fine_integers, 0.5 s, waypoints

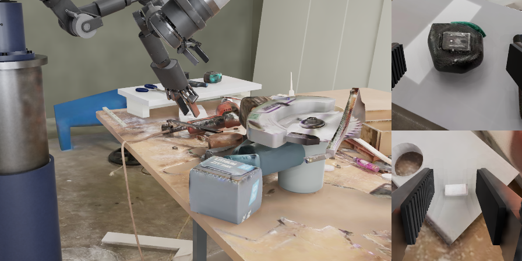R 528 124 42, 55 21 -81, 35 -94 0, 35. L 718 385 153, 40 -61 -68, -84 -53 -2, 74. Camera -109 -1064 348, 47 84 -26, 88 -48 0
52819,12378,4179,-28424,-5081,-9163,3496,71773,38456,15295,22600,-12587,9988,7372

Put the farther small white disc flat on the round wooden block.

52819,12378,8179,-28411,-5061,-9193,4700,71607,38537,15093,22584,-12555,9966,7478
